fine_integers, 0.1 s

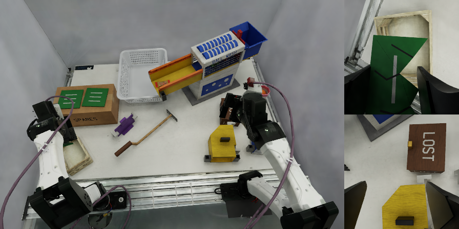R 285 -262 216, 84 0 -54, -12 -97 -20, 84. L 228 453 152, 36 40 -84, 43 -87 -24, 59. Camera -141 10 932, 51 -3 -86, -7 -100 -1
28527,-26175,21578,-26378,3116,-14473,8360,22751,45279,15239,-26757,-5276,-6366,5890

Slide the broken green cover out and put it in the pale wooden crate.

28537,-26184,21605,-26371,3125,-14485,8360,22351,46267,13719,-27103,-4875,-5711,5498
